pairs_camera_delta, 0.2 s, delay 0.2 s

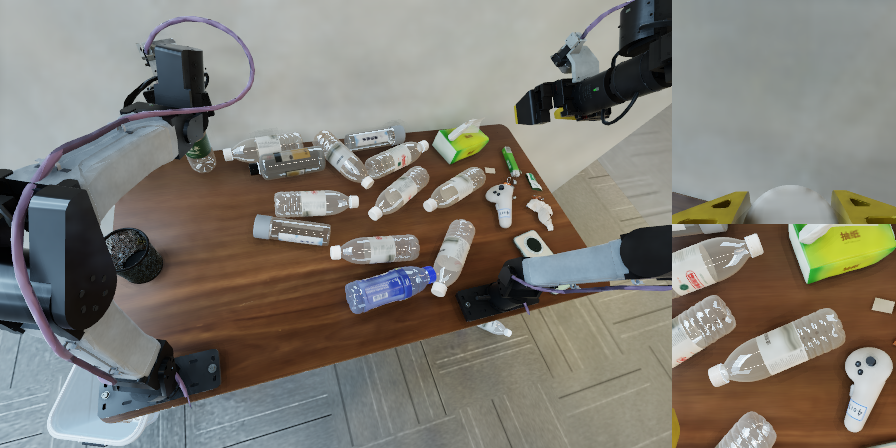R 399 -213 595, -24 0 97, 96 -15 24, 94. L -322 -260 613, -49 -52 71, 87 -37 33, 31. Camera 687, 13 -47 -87

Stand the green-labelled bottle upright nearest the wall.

R: position x=+0 y=+0 z=+0 grip=+1 | L: position x=-2 y=+5 z=+14 rotation rx=+0.4 ry=-1.3 rz=-0.3 grip=-7
